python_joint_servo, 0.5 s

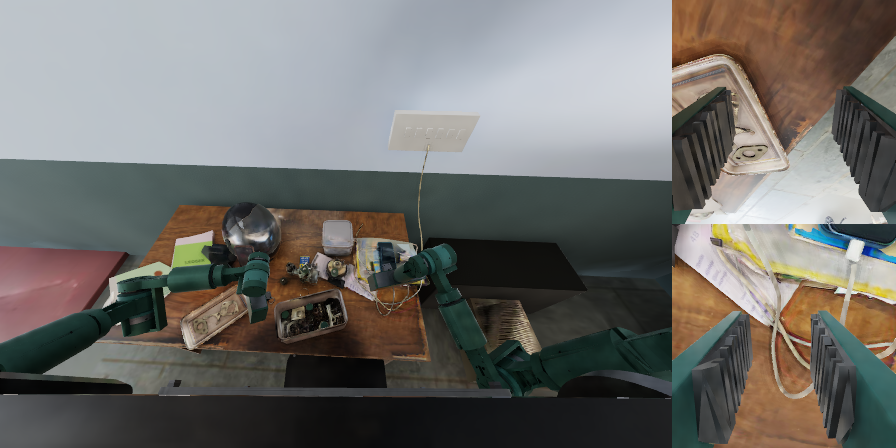R joints -91 100 80 -109 -13 94 9, 372 -174 158, 26 5 -96, 21 -98 0, 28. L joints 50 78 -17 -88 -47 108 -17, 289 287 132, -13 31 -94, -92 -39 0, 47. Torso joints 33. Base. Camera 61 -1 904, 61 0 -79, 0 -100 0
right.servo_j([-1.590, 1.752, 1.393, -1.903, -0.223, 1.640, 0.163])
right.gripper.move(0.028)
left.servo_j([0.872, 1.356, -0.289, -1.531, -0.823, 1.879, -0.300])
left.gripper.move(0.047)
torso.move(0.033)
base.move(0.000, 0.000, 0.000)

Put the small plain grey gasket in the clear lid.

right.gripper.move(0.027)
left.servo_j([0.818, 1.663, -0.241, -1.251, -0.855, 1.895, -0.412])
